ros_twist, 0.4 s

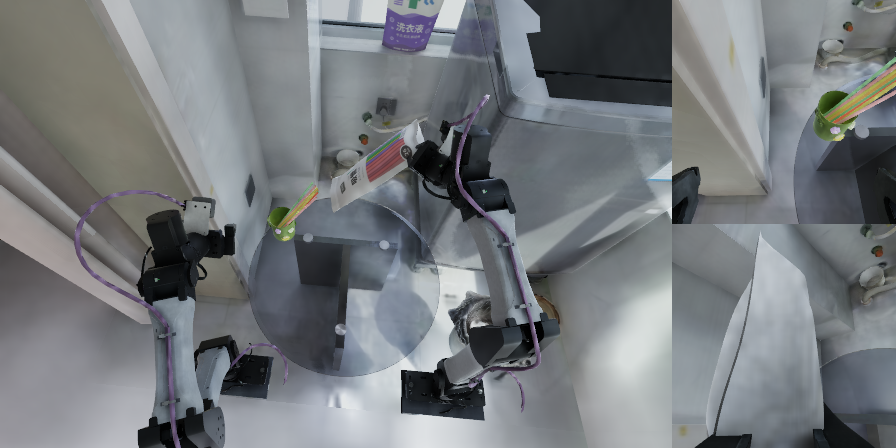R 439 -126 430, 76 46 -45, 4 -73 -68, 16. L 269 321 311, 82 -2 -57, -2 -100 1, 90. Camera -127 15 1026, 52 2 -86, 9 -100 3

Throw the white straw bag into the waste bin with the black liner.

right_twist: {linear: {x: -0.071, y: -0.102, z: -0.013}, angular: {x: 0.00, y: 0.00, z: -0.01}}
right_gripper: {position: 0.011}
left_twist: {linear: {x: 0.000, y: 0.000, z: 0.000}, angular: {x: 0.00, y: 0.00, z: 0.00}}
left_gripper: {position: 0.090}
